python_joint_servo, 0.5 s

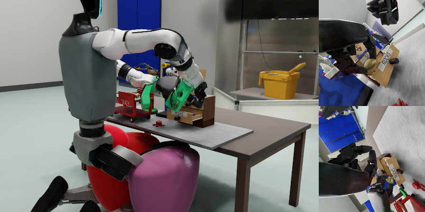R joints -59 -82 97 0 -59 1 -36, 317 -243 128, 64 -33 -69, 20 94 -26, 0, tips 7 84 126, 5 93 121, -42 41 60. L joints -62 15 -88 30 52 12 15, 362 -69 103, 66 3 -75, -6 100 -1, 33, tips 4 -65 130, -1 -108 126, -42 -40 59. Camera -521 -933 352, 66 72 -20, 74 -67 0
right.servo_j([-1.021, -1.431, 1.685, -0.008, -1.032, 0.014, -0.625])
right.gripper.move(0.000)
right.move_thumb(0.007, 0.084, 0.126)
right.move_index(0.005, 0.093, 0.121)
right.move_middle(-0.042, 0.041, 0.060)
left.servo_j([-1.078, 0.262, -1.532, 0.519, 0.906, 0.215, 0.254])
left.gripper.move(0.033)
left.move_thumb(0.004, -0.065, 0.130)
left.move_index(-0.001, -0.108, 0.126)
left.move_middle(-0.042, -0.040, 0.059)

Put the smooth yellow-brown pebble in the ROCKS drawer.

left.servo_j([-1.077, 0.218, -1.540, 0.601, 0.906, 0.186, 0.293])
left.gripper.move(0.000)
